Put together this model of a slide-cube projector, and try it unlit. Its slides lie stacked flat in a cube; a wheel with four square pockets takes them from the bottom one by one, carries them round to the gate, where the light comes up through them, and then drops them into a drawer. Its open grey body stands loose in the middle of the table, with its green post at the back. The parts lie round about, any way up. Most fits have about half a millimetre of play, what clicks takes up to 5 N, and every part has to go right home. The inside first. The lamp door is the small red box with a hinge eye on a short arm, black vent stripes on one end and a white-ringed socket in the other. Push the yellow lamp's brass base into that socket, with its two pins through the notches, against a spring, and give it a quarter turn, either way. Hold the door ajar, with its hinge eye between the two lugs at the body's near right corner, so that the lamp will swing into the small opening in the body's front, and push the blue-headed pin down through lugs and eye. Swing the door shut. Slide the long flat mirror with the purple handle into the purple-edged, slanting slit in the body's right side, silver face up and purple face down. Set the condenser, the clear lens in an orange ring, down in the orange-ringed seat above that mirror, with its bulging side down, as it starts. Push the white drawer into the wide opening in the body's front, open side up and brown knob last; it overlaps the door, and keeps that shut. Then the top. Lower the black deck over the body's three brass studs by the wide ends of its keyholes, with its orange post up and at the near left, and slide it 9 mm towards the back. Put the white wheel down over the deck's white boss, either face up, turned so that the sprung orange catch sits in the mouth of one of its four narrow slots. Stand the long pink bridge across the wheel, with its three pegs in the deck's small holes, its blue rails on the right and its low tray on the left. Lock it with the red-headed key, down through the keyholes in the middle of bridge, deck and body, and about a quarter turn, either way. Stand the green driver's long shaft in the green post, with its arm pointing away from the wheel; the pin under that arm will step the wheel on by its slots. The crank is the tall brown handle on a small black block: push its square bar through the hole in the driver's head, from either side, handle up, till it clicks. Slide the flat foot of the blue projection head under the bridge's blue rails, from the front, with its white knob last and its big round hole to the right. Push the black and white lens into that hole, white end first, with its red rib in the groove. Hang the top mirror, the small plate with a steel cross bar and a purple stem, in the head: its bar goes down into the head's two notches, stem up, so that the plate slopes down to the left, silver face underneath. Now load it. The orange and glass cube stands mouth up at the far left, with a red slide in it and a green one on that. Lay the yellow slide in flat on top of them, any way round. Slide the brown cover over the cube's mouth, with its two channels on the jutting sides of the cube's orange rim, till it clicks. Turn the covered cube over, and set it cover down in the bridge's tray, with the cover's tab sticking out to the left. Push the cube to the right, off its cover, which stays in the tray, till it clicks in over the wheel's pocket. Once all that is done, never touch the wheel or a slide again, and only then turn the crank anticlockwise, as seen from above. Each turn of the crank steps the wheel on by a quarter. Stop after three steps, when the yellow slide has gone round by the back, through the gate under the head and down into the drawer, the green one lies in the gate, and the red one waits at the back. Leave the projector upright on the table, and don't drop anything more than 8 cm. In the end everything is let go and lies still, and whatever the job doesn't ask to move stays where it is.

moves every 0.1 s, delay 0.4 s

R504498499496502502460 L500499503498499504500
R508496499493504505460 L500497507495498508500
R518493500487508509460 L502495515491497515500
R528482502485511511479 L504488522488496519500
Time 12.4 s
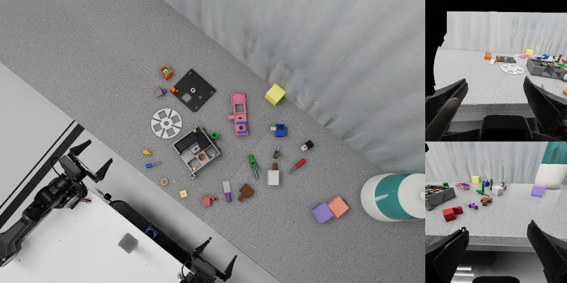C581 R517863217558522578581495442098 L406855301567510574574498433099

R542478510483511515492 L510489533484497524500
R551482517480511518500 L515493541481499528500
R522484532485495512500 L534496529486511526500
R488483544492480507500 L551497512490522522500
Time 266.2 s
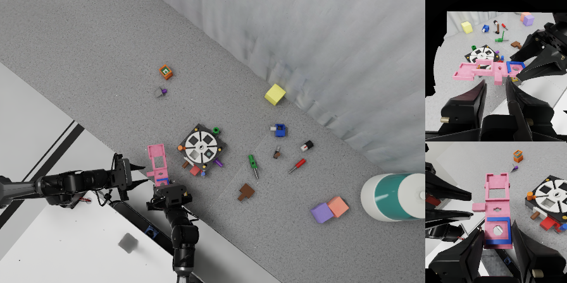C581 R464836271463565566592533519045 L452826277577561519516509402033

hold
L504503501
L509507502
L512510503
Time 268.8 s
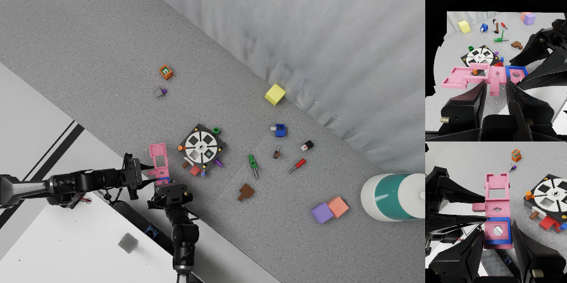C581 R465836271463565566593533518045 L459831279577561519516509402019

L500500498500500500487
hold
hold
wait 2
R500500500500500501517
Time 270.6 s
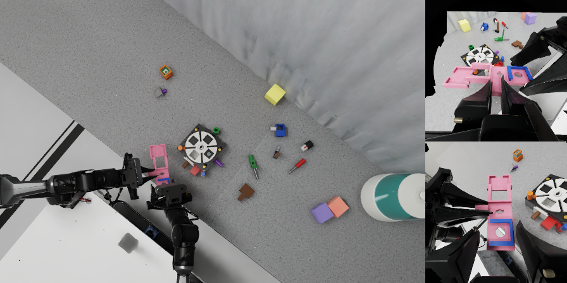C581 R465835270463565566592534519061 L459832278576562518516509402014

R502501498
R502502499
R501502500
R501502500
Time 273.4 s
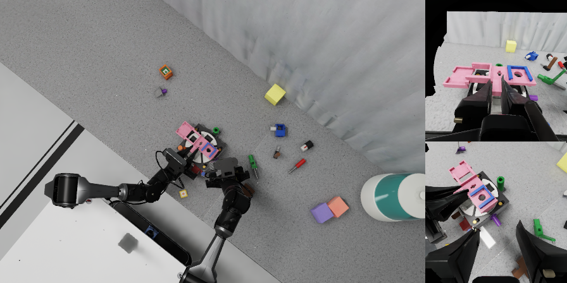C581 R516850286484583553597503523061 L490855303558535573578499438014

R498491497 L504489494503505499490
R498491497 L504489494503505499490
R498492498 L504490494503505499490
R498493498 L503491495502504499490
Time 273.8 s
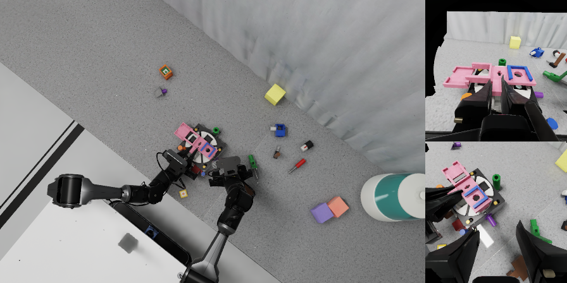C581 R518851287485583553597502524061 L489855303557535574579499439014

R499496498 L501493496501503499490
R499498499 L500496498
hold
hold
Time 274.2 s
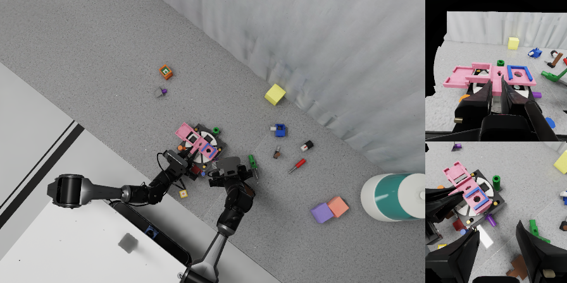C581 R518849287485583554597501524061 L491854302559533573578500437014

hold
hold
hold
hold
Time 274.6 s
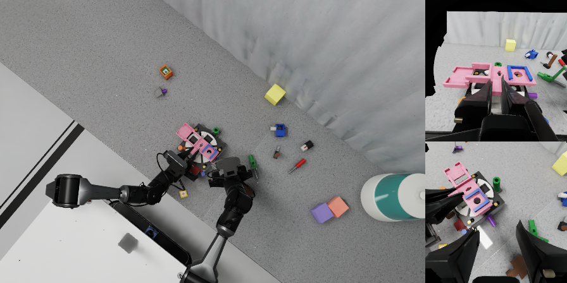C581 R518849286486582555597501524061 L491853302561533572577500436014

hold
L499503500
L499506499
L499508499
L500508499
L500508500
L500508500
L500507501
L500506501
L500505501
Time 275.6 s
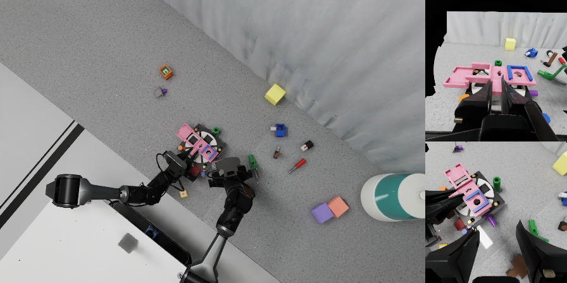C581 R517849286486583555597501524061 L490854301561533572576500435014

L500505501
L500505501
L500504501
hold
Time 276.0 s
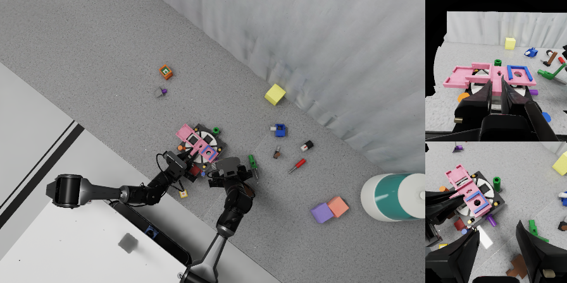C581 R517849286486583555597501524061 L490855301561533572576500435014

hold
hold
hold
hold
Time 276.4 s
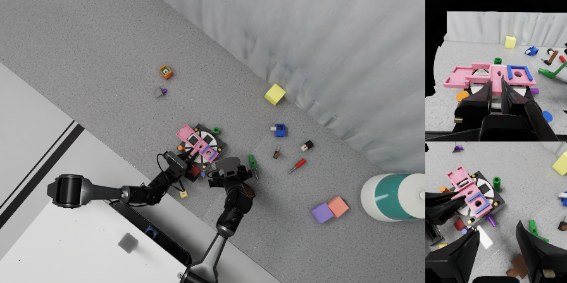C581 R517849286486583555597501524061 L490856301561533572576500435014

hold
hold
L501501499
L501502499
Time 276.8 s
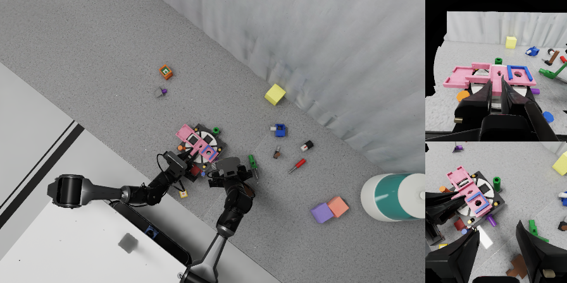C581 R517849286486583555597501524061 L490856301561533572577500436014

L501503499
L500502499
L500502499
L501501499
L500502501
L500502501
hold
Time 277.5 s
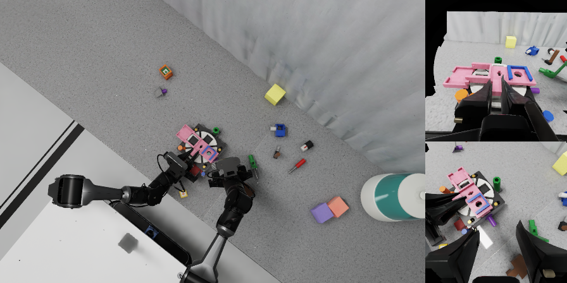C581 R517849286486583555597501524061 L491857301561533572577500436014

L500502500
L500504500
L500505500
L500505500
L500504500
L500503499
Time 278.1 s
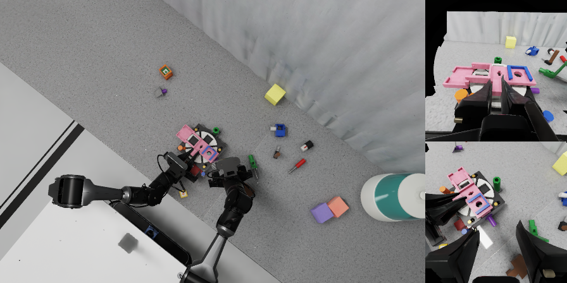C581 R517849286486583555597501524061 L491857301561533573577500436014

L500503499
L500503500
L500503500
L500503500
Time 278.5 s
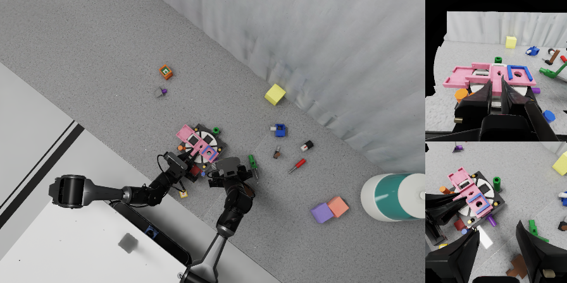C581 R517849286486583555597501524061 L491857301561532573577500436014

L500503500
L500503500
L500503500
L500503499
L500502500
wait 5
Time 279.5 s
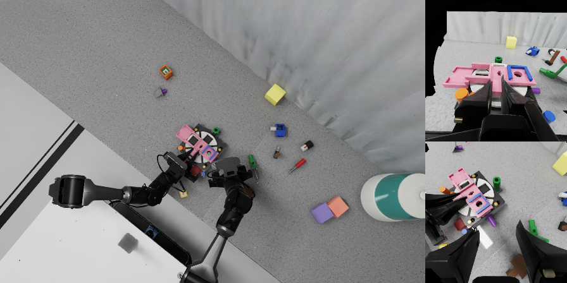C581 R517849286486583555597501524061 L491858301561532573577499436014

hold
L500499499
L500497499
L500496499
L500494499
L500493499
L500493499
L500493499
L500493499
L500493499
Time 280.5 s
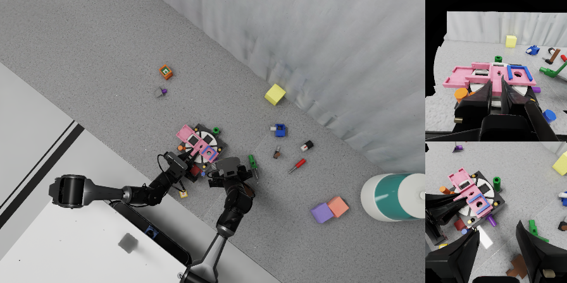C581 R517849286486583555597501524061 L491858301561533572577500436014

L500494499
L500494500
L500494500
L501495500
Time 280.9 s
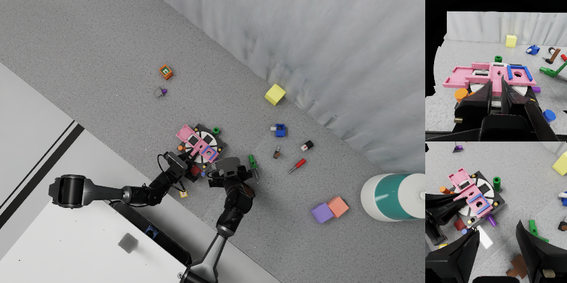C581 R517849286486583555597501524061 L490858301560534572576501436014

L501495500
L501495500
L501495500
L500496500
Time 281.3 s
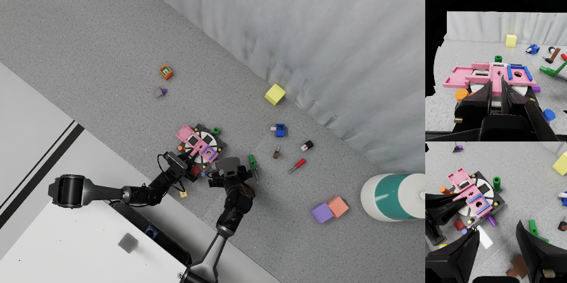C581 R517849286486583555597501524061 L490858301560534572576501436014

L500496500
L500496500
L500497500
hold
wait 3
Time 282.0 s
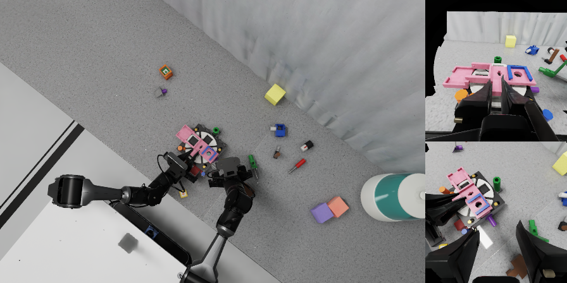C581 R517849286486583555597501524061 L491857301561533572576501435014

hold
hold
hold
hold
L500500502
L499499502
L499499502
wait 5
L499501501
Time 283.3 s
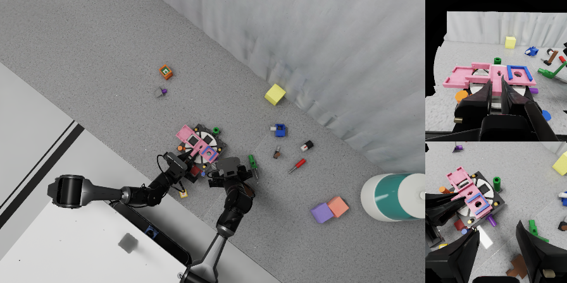C581 R517849286486583555597501524061 L491856301561533572576500436014

hold
hold
L499502501
L499502501
L499502500
L500502499
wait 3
L500502500
L500503501
L499504500
L498503500
L500503500
L501502499
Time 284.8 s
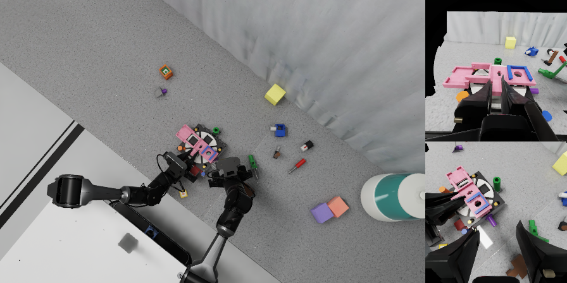C581 R517849286486583555597501524061 L490856301561533572576500435014

L502502500
L502502502
L501502503
L500502502
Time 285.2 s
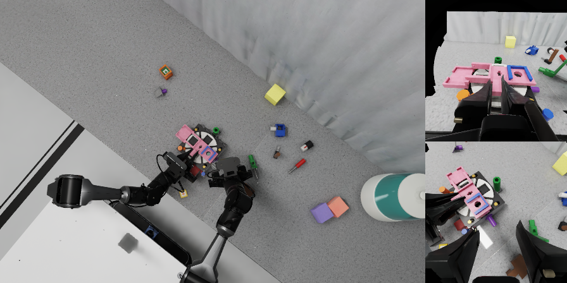C581 R517849286486583555597501524061 L490857301561533572576501435014

L500503501
L501504500
L501505500
L501506500
L500505501
L500505501
